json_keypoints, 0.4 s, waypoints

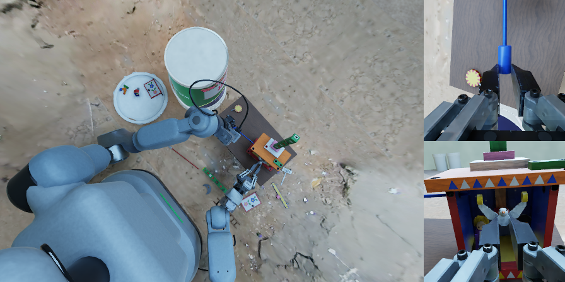R 460 -102 240, 98 18 -7, 18 -98 0, 12. L 472 93 266, 42 -16 -90, -91 -16 -39, 12. Camera 274 3 1205, 9 11 -99, 77 -64 0
{"right": {"points": [342.6, -123.2, 248.6, 457.6, -86.3, 240.3, 463.2, -117.4, 240.2]}, "left": {"points": [422.2, 111.7, 373.1, 457.4, 90.3, 259.2, 486.7, 95.4, 271.9]}}

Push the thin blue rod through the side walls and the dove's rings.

{"right": {"points": [356.7, -120.9, 247.9, 472.8, -89.8, 239.6, 476.3, -109.4, 239.6]}, "left": {"points": [422.5, 110.2, 373.1, 463.2, 89.8, 261.6, 481.4, 93.0, 269.5]}}
